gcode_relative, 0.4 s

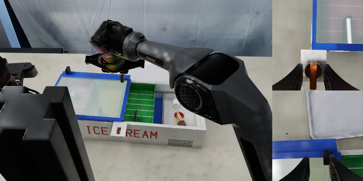R 441 26 147, 58 -2 -81, -6 -100 -3, 25. L 267 237 119, 30 -3 -95, -7 -100 1, 27. Camera -157 -48 592, 75 2 -66, 3 -100 0

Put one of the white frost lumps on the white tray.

T1 G91 G1 X-9.8 Y-43.6 Z5.8 A0.4 B6.7 C0.9 S40.8
T2 G91 G1 X-2.6 Y0.3 Z22.5 A0.0 B0.2 C0.0 S28.4
